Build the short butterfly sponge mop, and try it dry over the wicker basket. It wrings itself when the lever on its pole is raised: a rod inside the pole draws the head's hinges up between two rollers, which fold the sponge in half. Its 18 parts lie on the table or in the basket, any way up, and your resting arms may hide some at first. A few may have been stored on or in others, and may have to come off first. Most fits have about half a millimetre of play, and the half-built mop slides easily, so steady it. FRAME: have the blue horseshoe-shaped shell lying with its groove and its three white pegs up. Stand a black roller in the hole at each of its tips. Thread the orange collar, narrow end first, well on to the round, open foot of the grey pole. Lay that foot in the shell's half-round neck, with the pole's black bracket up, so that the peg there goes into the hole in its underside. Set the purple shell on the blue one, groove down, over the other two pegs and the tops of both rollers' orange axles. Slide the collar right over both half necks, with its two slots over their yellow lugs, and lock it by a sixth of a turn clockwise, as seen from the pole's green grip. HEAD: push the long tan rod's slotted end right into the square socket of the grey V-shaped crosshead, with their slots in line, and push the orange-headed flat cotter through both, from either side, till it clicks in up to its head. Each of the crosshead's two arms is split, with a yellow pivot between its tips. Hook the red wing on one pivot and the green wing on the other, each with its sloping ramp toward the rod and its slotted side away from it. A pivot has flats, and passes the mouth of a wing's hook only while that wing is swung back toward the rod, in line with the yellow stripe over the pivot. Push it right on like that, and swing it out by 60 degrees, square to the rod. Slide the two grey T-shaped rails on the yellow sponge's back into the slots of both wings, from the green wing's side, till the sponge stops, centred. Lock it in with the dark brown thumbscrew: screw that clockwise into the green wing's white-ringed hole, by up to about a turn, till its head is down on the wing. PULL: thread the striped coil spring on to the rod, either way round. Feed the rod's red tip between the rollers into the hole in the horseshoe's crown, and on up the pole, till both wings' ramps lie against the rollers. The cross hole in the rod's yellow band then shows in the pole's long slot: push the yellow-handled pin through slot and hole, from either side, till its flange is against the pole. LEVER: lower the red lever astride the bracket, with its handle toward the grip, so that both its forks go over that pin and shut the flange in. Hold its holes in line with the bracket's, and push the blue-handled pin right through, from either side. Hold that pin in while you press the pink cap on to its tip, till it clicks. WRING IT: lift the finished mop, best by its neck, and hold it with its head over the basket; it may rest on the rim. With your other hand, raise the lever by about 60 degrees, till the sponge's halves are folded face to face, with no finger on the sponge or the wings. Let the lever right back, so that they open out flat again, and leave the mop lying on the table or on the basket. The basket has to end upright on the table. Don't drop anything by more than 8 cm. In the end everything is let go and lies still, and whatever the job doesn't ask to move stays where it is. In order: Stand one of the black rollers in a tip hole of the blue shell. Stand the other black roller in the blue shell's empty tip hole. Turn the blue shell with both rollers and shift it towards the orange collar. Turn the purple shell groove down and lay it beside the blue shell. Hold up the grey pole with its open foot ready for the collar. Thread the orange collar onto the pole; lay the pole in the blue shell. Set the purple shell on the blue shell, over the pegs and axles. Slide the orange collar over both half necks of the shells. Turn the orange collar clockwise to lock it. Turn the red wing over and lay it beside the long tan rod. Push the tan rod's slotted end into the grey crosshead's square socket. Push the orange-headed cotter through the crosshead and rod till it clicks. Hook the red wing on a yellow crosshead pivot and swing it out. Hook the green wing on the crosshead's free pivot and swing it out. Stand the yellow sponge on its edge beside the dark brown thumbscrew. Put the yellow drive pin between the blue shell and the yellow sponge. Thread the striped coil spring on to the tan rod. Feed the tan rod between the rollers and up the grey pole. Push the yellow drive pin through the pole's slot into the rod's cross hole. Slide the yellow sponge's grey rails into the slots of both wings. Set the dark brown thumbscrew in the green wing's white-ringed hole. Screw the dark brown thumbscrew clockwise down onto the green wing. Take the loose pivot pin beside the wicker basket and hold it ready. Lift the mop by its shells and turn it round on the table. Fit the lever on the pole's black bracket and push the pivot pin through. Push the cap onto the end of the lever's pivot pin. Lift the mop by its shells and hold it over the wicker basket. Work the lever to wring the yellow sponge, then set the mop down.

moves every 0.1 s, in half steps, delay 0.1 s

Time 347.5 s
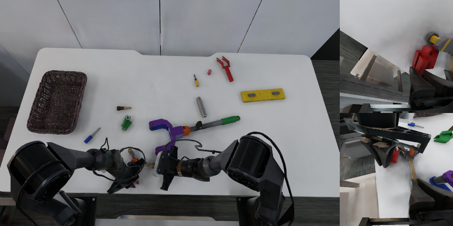C566 R491723291431571515523502597009 L471723274524595481569497572010

L494506508
L497504505
L499504502
L499504502
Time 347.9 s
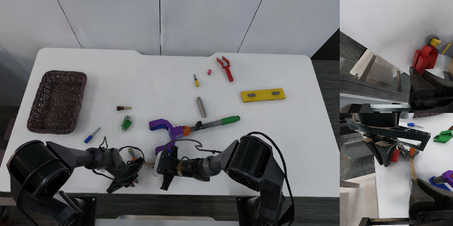C566 R491723291431571515524502597009 L471724274524595481568497573010

L499504502
hold
hold
hold
hold
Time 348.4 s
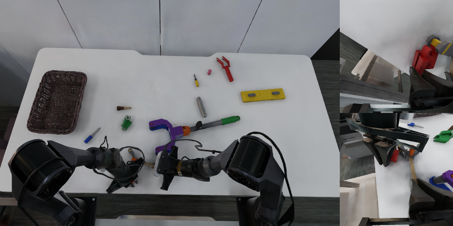C566 R491723291431571515523502597009 L470724274523595480569498572010

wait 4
L507500502503502503492
L513500503505504505492
L514500505505504505492
L508498500
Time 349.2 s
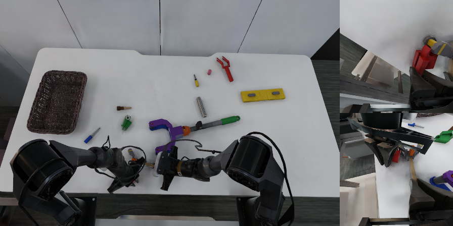C566 R491723290431571515522502597009 L471724275521596481570499572010

L504498499
L503498497
L503498497
L503498497
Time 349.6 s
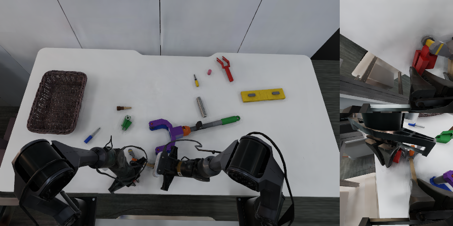C566 R491723290431571515522502597009 L472724275520596481570499571010

L503498497
L501498498
hold
hold
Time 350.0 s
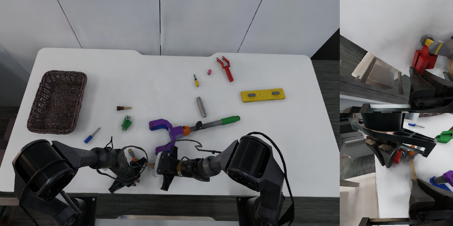C566 R491723290431571515522502597009 L472724275520596482571499571010

L503498495498498500492
L505498488496496501492
L507498486496494501492
L503498489
L500498494
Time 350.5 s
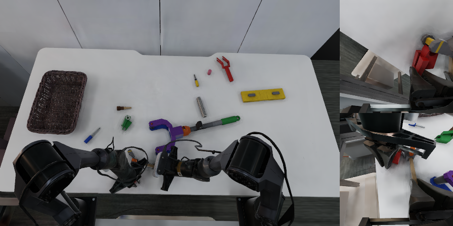C566 R491723290431571514522502598009 L473724274520596481570499572010

L501498496
L499498496
L499498496
hold
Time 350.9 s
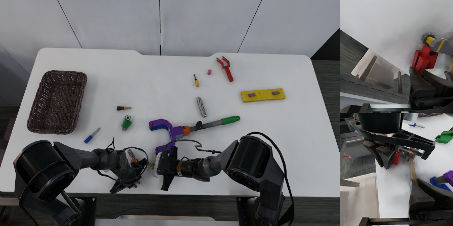C566 R491723290431571514522502598009 L473724274520596481569500572010

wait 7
L501500496496498501492
L502498493494496500492
L502498493494496500492
hold
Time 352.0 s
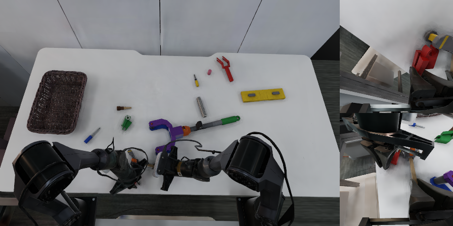C566 R490723290431571514522502598009 L473724273520596479568501573010

hold
L501500504
L501500504
L501500504
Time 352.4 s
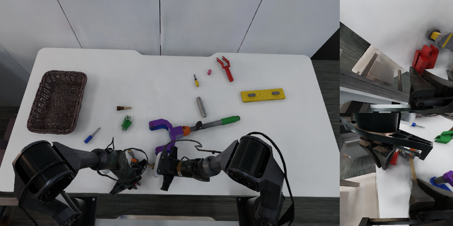C566 R490723290431571514522502598009 L473724272521595478568502573010

hold
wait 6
L497500505
L496500507502502500492
L495500505
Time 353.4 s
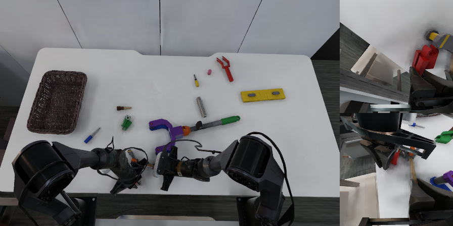C566 R490723290431571514522502598009 L473723273521595479567502574010

L494498501
L499498502
L499500504
L499502504
